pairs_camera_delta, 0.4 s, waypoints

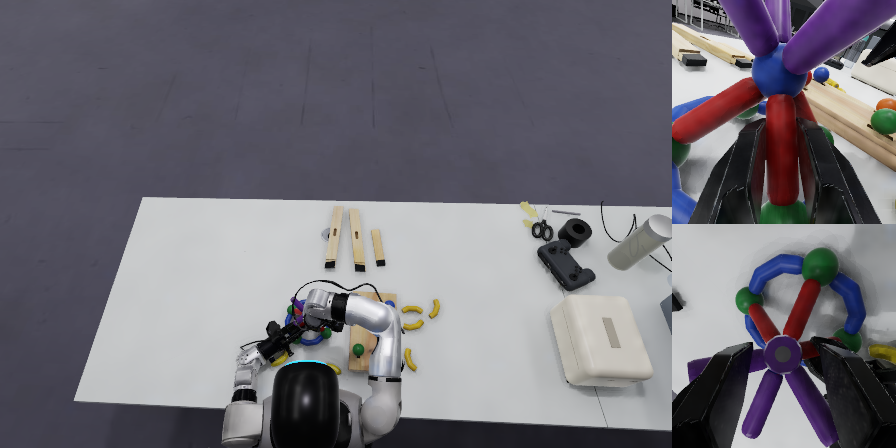R -51 255 1105, -1 27 96, -31 91 -26, 39. L -95 288 1159, 82 -49 31, 55 47 -69, 17. Camera 1184, 0 -54 -84

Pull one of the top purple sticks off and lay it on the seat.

R: position x=-1 y=-1 z=+0 rotation rx=+0.3 ry=+0.0 rz=+0.0 grip=-5 | L: grip=-17
